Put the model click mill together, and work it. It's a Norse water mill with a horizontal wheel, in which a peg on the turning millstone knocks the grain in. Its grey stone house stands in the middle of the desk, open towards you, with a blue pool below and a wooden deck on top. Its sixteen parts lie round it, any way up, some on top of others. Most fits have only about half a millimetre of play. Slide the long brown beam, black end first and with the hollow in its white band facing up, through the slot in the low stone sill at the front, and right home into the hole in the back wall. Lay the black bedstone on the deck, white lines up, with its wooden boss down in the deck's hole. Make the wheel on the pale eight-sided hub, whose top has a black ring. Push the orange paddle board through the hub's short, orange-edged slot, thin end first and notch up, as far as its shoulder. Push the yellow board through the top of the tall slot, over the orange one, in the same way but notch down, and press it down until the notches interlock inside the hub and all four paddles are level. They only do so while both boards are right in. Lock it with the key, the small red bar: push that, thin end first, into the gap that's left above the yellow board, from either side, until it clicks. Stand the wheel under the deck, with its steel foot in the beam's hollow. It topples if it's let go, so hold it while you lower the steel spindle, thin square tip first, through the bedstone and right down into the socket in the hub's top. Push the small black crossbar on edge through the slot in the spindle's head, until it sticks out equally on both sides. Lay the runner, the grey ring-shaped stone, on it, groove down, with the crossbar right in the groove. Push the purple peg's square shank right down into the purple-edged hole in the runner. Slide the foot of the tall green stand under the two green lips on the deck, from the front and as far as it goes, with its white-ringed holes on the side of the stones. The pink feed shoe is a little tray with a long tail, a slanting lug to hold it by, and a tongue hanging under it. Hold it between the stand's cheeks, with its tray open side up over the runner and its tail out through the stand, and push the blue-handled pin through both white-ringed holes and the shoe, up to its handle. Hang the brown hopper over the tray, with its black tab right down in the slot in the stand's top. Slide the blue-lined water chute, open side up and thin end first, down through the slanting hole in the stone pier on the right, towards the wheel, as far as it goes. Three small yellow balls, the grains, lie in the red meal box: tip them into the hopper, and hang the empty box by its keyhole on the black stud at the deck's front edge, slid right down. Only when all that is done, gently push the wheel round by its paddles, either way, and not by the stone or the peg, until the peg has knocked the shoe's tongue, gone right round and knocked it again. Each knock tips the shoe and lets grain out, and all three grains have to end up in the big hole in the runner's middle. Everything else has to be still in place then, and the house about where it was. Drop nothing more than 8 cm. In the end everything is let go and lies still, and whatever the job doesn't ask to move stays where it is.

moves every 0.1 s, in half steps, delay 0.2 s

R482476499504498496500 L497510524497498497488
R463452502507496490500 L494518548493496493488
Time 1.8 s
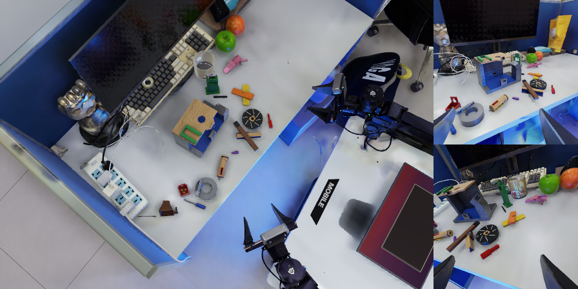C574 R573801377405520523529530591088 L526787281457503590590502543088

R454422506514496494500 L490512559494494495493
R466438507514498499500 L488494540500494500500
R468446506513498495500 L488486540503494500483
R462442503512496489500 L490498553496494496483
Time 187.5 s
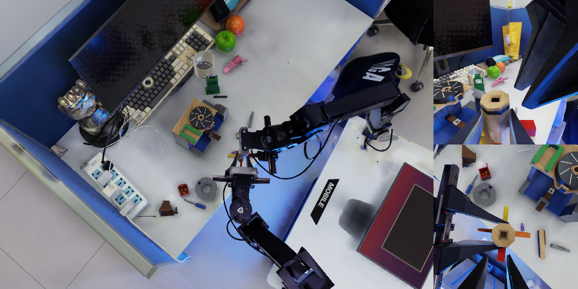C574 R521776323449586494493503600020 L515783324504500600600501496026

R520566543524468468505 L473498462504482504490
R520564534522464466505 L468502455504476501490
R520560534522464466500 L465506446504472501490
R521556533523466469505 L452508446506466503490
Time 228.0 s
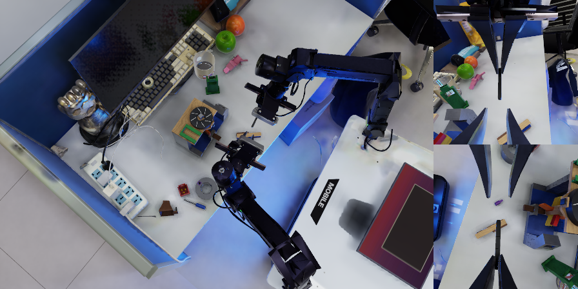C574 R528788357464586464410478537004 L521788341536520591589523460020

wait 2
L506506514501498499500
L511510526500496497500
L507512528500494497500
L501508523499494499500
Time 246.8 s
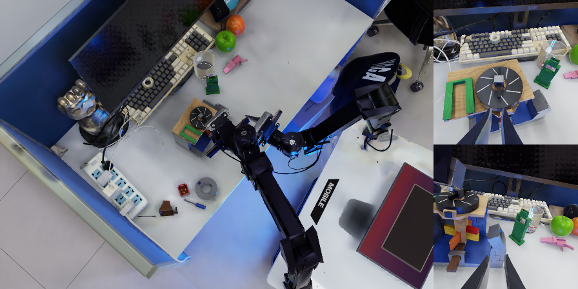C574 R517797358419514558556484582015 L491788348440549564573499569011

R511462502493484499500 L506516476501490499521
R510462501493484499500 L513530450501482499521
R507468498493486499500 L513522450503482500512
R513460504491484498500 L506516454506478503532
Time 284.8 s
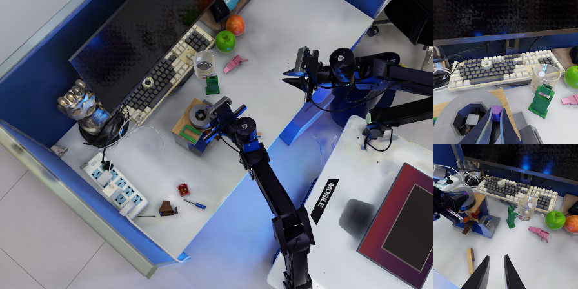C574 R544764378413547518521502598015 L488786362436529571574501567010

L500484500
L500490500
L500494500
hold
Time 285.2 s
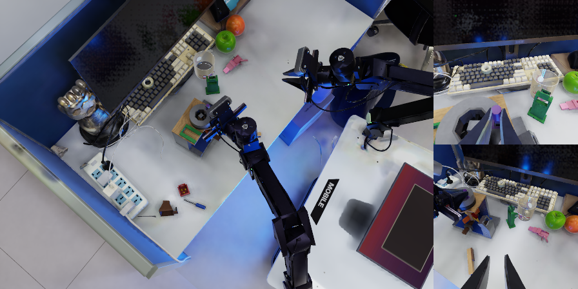C574 R544764378413547518521502598015 L488784362435526572574500567010

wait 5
L499506501
L500512500503502500491
L500514500
L500520500
L503540500493502496491
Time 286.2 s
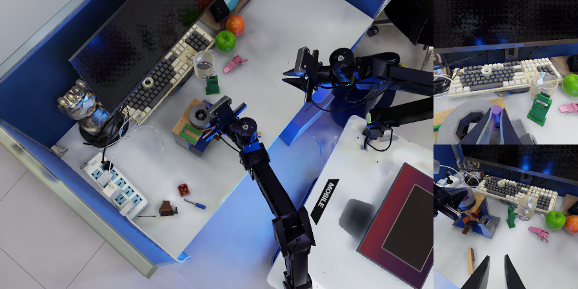C574 R544764378413547518521502598015 L488783362435524572574500567010

L506564497486502495491
L506562497487502494491
L506554497488502495491
L508574494483502492491
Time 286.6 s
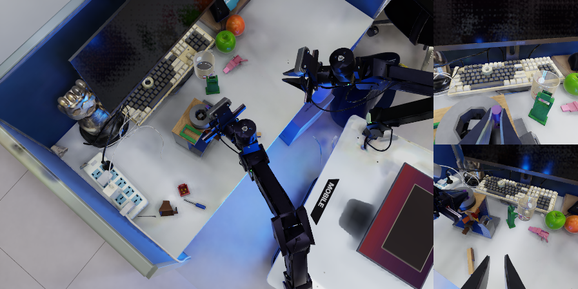C574 R544764378413547518521502598015 L487785362435524572574500567010

L509590490475502488491
L509592490474502490491
L509590490474502490491
L509586490474502490491
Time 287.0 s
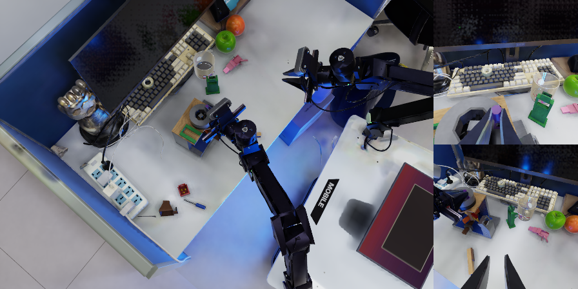C574 R544764378413547518521502598015 L487785362434522572574499567010

L505552494484502494491
L503520500494500497491
L504526498493500496491
L503530497491500495491
L503530497491502495491
L503530497491502495491
L504530498490500496491
L504530498490502496491
L501530496493500496491
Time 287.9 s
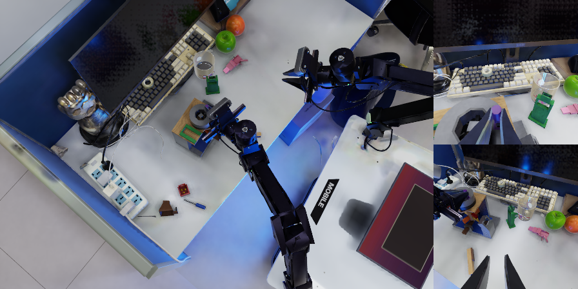C574 R544764378413547518521502598015 L487785362434522572574499568010

L503528497493500496491
L504526498493500496491
L503526497493500496491
L500522497494500497491
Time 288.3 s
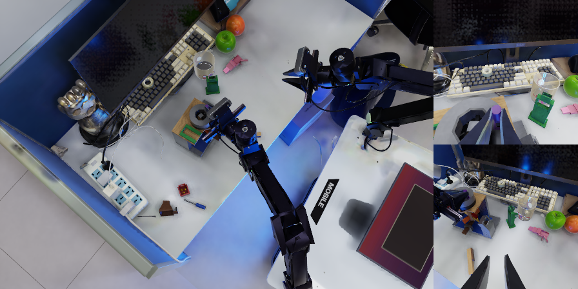C574 R544764378413547518521502598015 L487785362434522572574499568010

L501520499494500497491
L501518499
L501518499
L501518499
L501518499
L501518499
L501518499
L501518499
L501518499
L501518499
L503510500
L504504498
L503498500
L504490501
L504484501
L503476500
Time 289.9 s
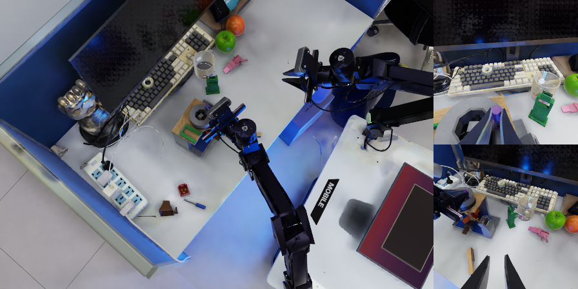C574 R544764378413547518521502598015 L487785362434524571574500568010

L503478500
L497460503512500505491
L497462503512500505491
L496462504512498505491
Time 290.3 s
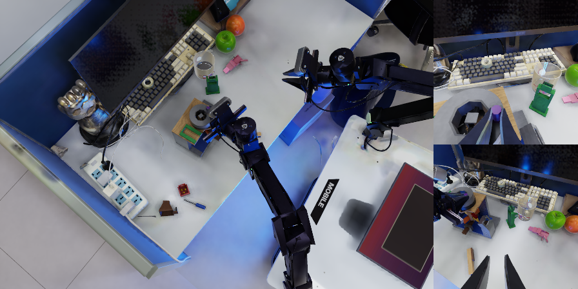C574 R544764378413547518521502598015 L488787362436530570574502567009

L496460504512498505491
L496460504512498505491
L497462506512500505491
L499464504512500505491
L499466504510500504491
L499476504507500504491
L500488503
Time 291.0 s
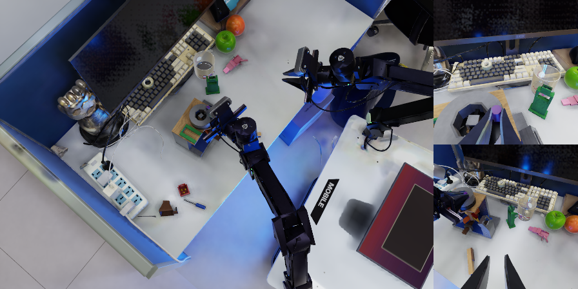C574 R544764378413547518521502598015 L488785362435528571574501567010

L500496500
hold
hold
hold
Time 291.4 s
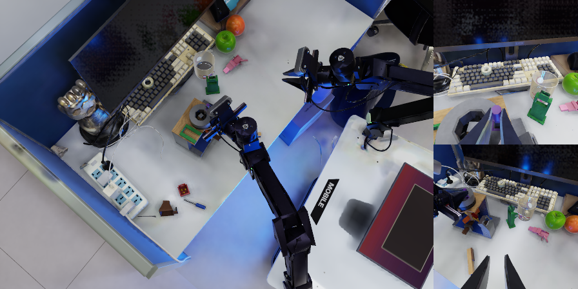C574 R544764378413547518521502598015 L488783363435525572574500567010

hold
L500504500
L500508500500498503491
L500508497
L500508497
L496510499
L492510500
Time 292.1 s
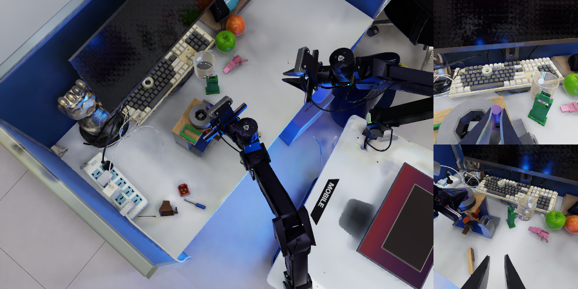C574 R544764378413547518521502598015 L488783362434524571574501568010

L496512502
L502514504
L503522503
L504530498494498497491
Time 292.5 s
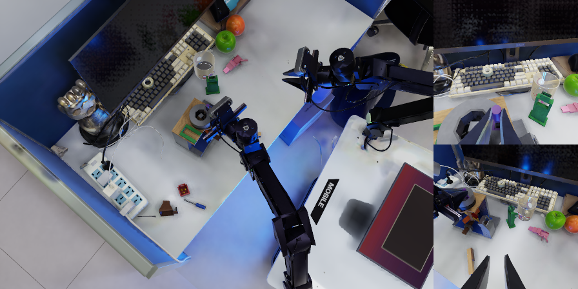C574 R544764378413547518521502598015 L488783362434523571574501568010

L501542496490500496491
L495550493487500494491
L497544497488500495491
L500530503494500497491
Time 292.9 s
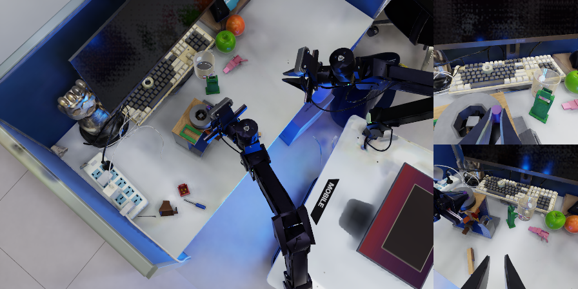C574 R544764378413547518521502598015 L488787362434525571573502568010

L500532500494500497491
L501536499493500496491
L504556493485500492491
L504572490478500491491
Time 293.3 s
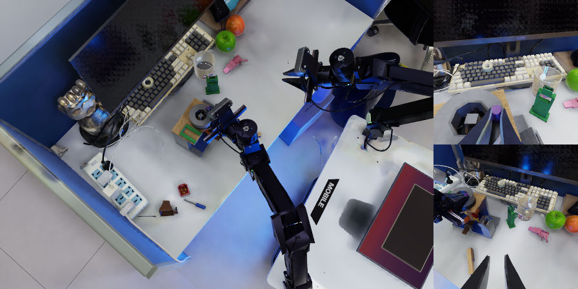C574 R544764378413547518521502598015 L488787362434525571573502568010

L504572490478500491491
L504572490478502491491
L504570490478502491491
L504536496490500496491
L501504501501500499491
L500508500
L499512499
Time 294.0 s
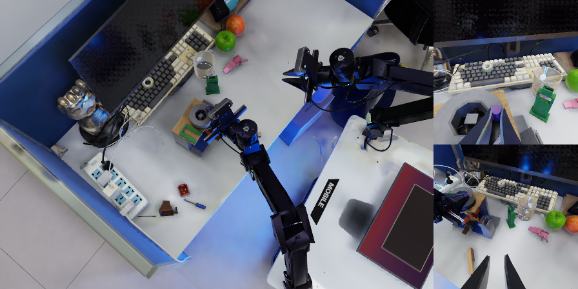C574 R544764378413547518521502598015 L488787362434525571573502568010

L499512499
L499512499
L499512499
L500512500
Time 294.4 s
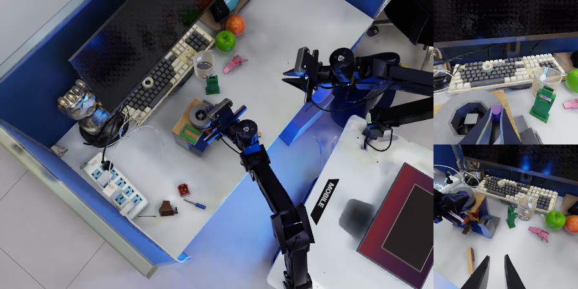C574 R544764378413547518521502598015 L488787362434524571573501568010

L500512500
L500510500
L500510500
L500510500
L500510500
L500508500
L500508500
L501508499
L501508499
L501508499
L501508499
L501506499
L501506499
L500506500
L500506500
L501506499
L503506500
L503506500
L500506500
L499506499
L500504500
L503504500
L501504501
hold
L500502500497500500514
L500502500499500501510
L500500500500500500507
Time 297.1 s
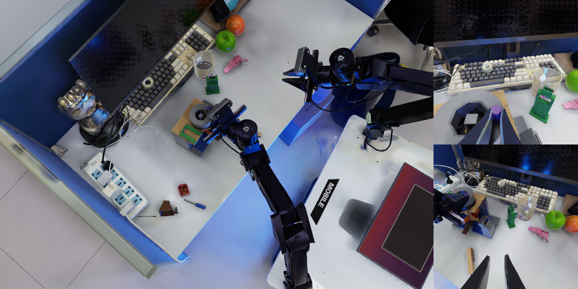C574 R544764378413547518521502598015 L488788362434524571573501568011

L496500496
L496502496
L496500496
L510496483
L525492469
L535486461
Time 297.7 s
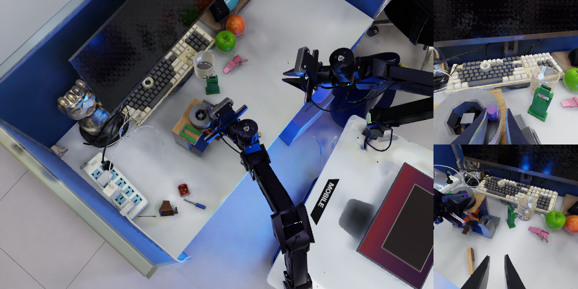C574 R544764378413547518521502598015 L489788362435525572574501567019

L535480461
R483524509500498500506 L527470452503500500500
R467546516501494499506 L517460443504500498500
R457560520501490499500 L510436441510500501500
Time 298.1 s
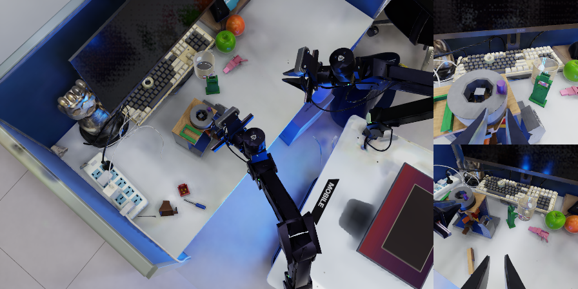C574 R544764379413547518521502598017 L494790354435529570573503568019

R471532511501492501500 L503418470519500506500
R471528511500492503508 L500422470517500505500
R464538516501490501508 L501426455514502502500
R458556519501488499500 L502416445514502502500
